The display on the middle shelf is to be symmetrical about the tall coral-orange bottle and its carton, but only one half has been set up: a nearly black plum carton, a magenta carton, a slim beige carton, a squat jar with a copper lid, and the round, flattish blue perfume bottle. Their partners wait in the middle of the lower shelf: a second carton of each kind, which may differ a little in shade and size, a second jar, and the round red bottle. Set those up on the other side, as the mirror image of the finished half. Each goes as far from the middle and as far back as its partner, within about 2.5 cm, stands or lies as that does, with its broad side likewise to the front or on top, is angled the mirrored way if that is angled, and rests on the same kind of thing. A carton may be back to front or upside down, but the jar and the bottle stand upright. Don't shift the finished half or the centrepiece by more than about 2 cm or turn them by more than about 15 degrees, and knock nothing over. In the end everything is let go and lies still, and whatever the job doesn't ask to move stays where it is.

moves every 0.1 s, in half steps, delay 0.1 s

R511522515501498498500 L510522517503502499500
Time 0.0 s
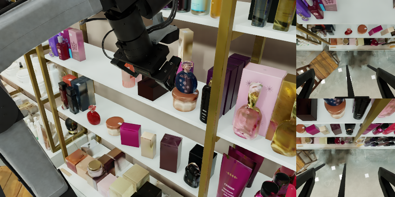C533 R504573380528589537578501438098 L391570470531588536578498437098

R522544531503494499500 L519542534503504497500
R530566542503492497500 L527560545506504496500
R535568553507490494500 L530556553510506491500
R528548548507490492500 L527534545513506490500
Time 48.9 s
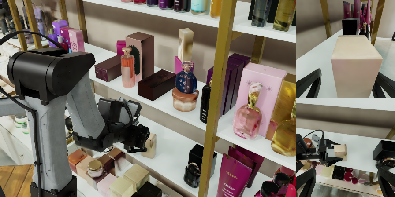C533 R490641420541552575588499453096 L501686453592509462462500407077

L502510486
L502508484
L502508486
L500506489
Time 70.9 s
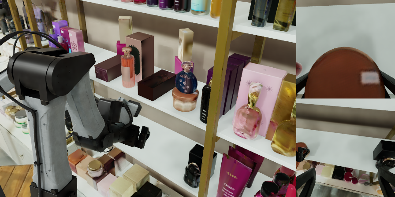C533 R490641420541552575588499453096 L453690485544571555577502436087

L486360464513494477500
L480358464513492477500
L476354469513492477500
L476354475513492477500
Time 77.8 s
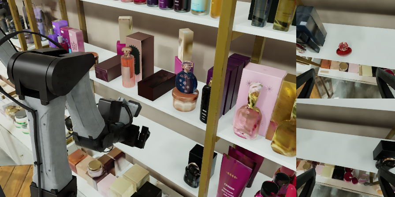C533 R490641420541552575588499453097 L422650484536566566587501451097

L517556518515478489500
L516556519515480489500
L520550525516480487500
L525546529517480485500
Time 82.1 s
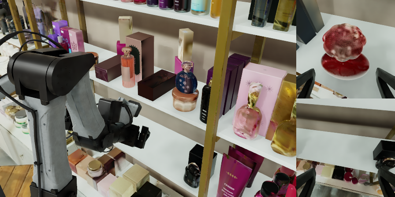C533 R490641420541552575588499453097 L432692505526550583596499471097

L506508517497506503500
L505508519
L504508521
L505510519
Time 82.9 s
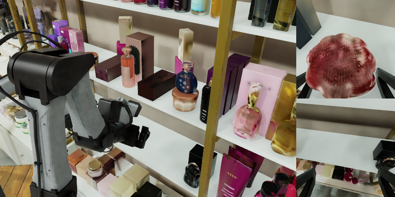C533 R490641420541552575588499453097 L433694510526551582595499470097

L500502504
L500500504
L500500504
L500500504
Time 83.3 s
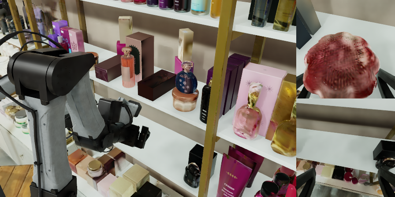C533 R490641420541552575588499453097 L433694510527551581595499469097

hold
hold
hold
hold
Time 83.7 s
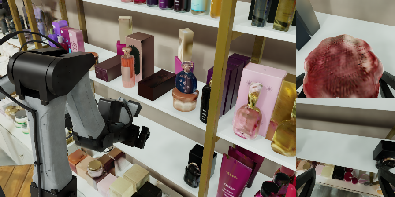C533 R490641420541552575588499453097 L433694510528552581595500468097

hold
L499500502503498499495
L499498502503498499495
L500498500503498499490
L499494502503498499490
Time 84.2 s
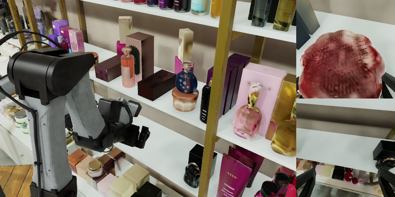C533 R490641420541552575588499453097 L433695510528552581595500468090

L501494503503498499490
L499494502503498499490
L500496500500498500490
L500496500500500500490
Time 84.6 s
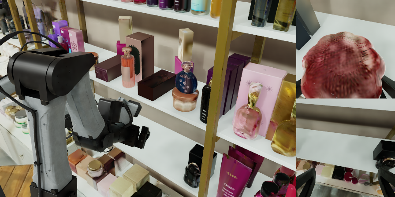C533 R490641420541552575588499453097 L433694511527551581595500468077

L500498500500500500490
L500498500500500500495
L500498500500500500495
L503476503503500497495
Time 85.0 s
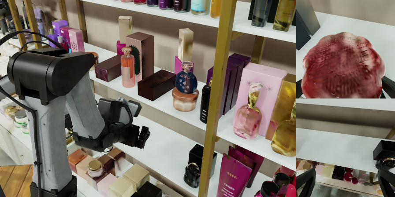C533 R490641420541552575588499453097 L433694511527551581595500468077

L508456507507498494505
L503430493507500494500
L501404481507500492500
L499380470508502490500
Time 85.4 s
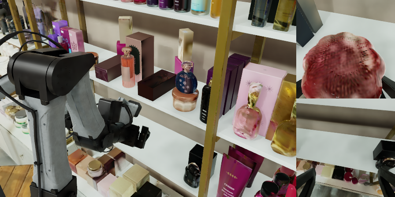C533 R490641420541552575588499453097 L429693506525555580595502469077

L512362466512504487500
L515354463513504484500
L512354460511504483500
L509360463511504483500
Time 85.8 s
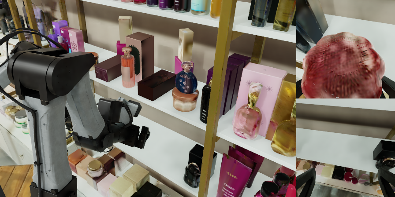C533 R490641420541552575588499453097 L427681498527556579594503465077

L506364464510504485500
L508372471510504487500
L507380473507504488500
L509384478507504488500
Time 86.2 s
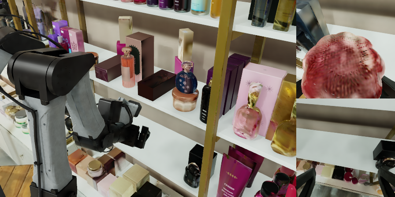C533 R490641420541552575588499453097 L425662489532553578592501462077

L508388480506504490500
L509392482506506491500
L509392484505506493500
L509392489505508493500
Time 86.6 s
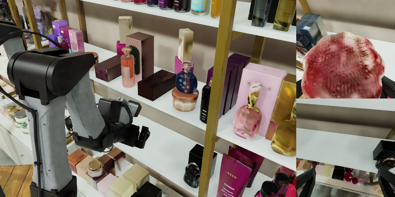C533 R490641420541552575588499453097 L425647486535551579591500459077

L510392487502510494500
L512392487504512495500
L513394488503514497500
L519390495503516497500
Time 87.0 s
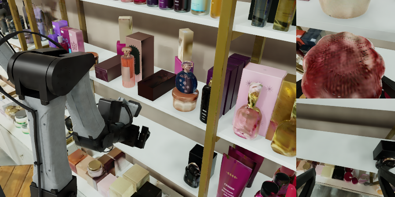C533 R490641420541552575588499453097 L425633484538550578590499457077

L524382499504516495500
L527368507505516493500
L527362509505516493500
L526356517507516494500
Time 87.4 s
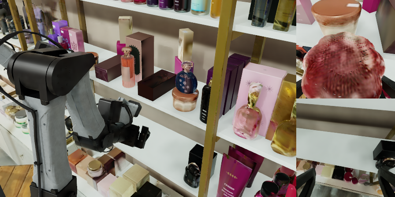C533 R490641420541552575588499453097 L428618484543550576587499451077

L522354520507516494500
L524360531507516494500
L527362541507516494500
L529390557507516494500
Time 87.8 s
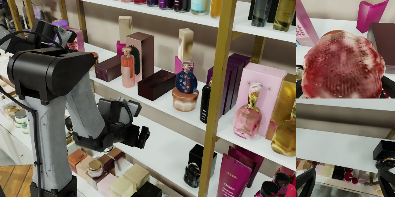C533 R490641420541552575588499453097 L430601490546549574585500448077

L535418568507516494500
L533454563503516497500
L535478564503516497500
L536476564505516493500
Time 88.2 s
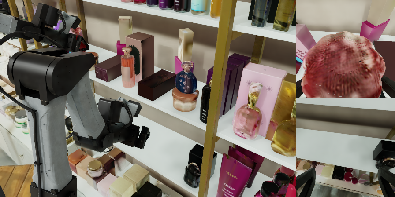C533 R490641420541552575588499453097 L433597501547551572584501445077

L537462554509514489500
L535462547512512487500
L532462539514512486500
L531456534517510485500
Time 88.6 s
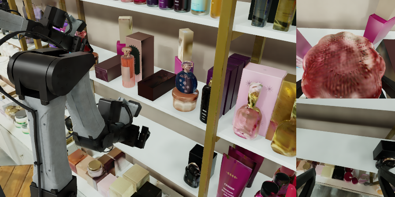C533 R490641420541552575588499453097 L435602507547555569582501443077

L525456528515508484500
L519464516512508487500
L517470511509506489500
L515476510508506490500
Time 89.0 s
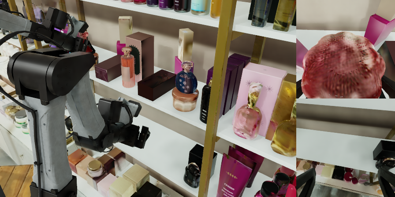C533 R490641420541552575588499453097 L436603509549553569581500442077

L514480508507506492500
L513486505505506493500
L509492504504506495500
L508498501502506496500
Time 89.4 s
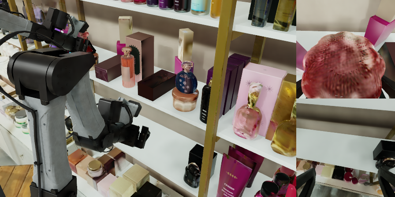C533 R490641420541552575588499453097 L437603510549552569581500442077

L508500501502506496500
L508500501502506496500
L506500500502506496500
L506498500502506496500
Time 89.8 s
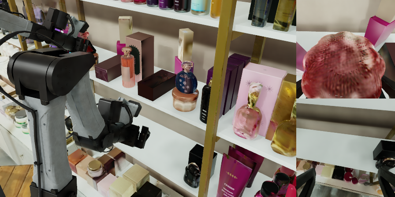C533 R490641420541552575588499453097 L437603510550552570581500442077

L506500500501506498500
L506500500501506498500
L506500500
L504500500
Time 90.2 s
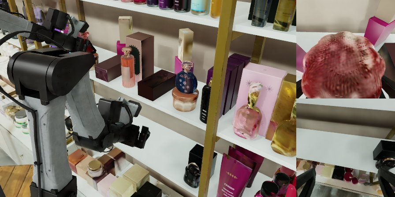C533 R490641420541552575588499453097 L437603510551551569580500441077

hold
hold
hold
hold
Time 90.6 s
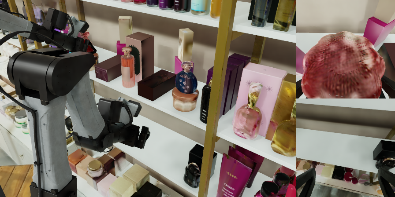C533 R490641420541552575588499453097 L437603510552551569580500440077

L501500498498500499522
L501500498498500499522
L501500498500500500514
hold
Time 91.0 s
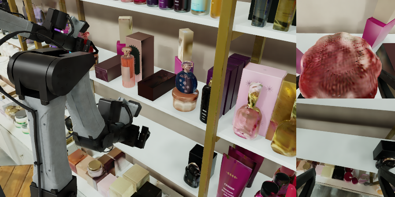C533 R490641420541552575588499453097 L438603510553551568579500439097

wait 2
L484502481
L468502461
L456490439
L452456431504498495500
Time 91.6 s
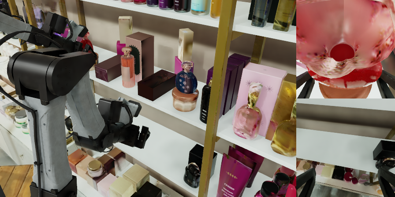C533 R490641420541552575588499453097 L433609505551555566579500439097

L468442450507498492500
L474440448507498494500
L473452444
L469462442
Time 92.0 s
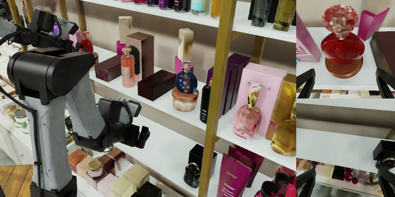C533 R490641420541552575588499453097 L429601497553550568579500438097

L463472446
L460488456
L463504463
L475512481
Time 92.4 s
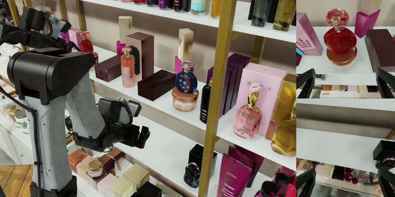C533 R490641420541552575588499453097 L424598490553550568579500439097

L488512497
L492512503
L494508509
L498508510
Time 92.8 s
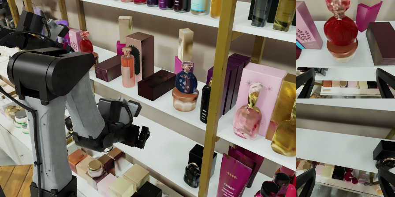C533 R490641420541552575588499453097 L423601489553551568579500439097

L497510512
L497510514
L497508512
L499502508
